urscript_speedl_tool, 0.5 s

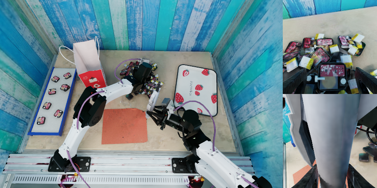R 53 647 264, -87 11 48, 50 23 84, 32. L 26 759 579, 13 53 84, 98 2 -17, 61. Camera 839, 1 88 47, 100 -2 0

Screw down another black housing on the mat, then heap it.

speedl(in_tool([0.001, 0.000, 0.000, 0.00, 0.00, 0.00]), a=5) # right
rq_move(255) # right
speedl(in_tool([0.054, -0.026, -0.152, -0.06, -0.27, -0.28]), a=5) # left
rq_move(81) # left
